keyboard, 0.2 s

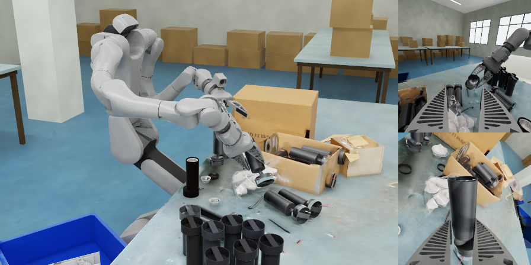R 201 666 1497, 51 74 43, 85 -51 -14, 50. L 150 557 1735, 41 24 -88, -90 -6 -43, 76. Camera 850, 0 34 94, 100 0 0

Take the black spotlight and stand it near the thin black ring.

R> a8 r16 w40 i12 e4 j4 x14 L> d2 f1 s5
